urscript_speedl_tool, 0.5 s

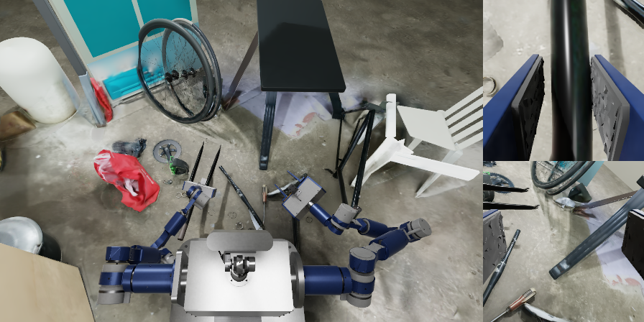R 197 1040 554, -46 38 80, 66 -46 59, 69. L -176 1381 684, 9 87 48, 96 5 -26, 26. Camera 1584, 1 85 53, 100 -2 0

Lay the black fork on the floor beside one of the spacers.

speedl(in_tool([0.000, 0.000, 0.000, 0.00, 0.00, 0.00]), a=5) # right
rq_move(49) # right
speedl(in_tool([-0.080, -0.029, 0.183, 0.15, 0.13, -0.26]), a=5) # left
rq_move(255) # left
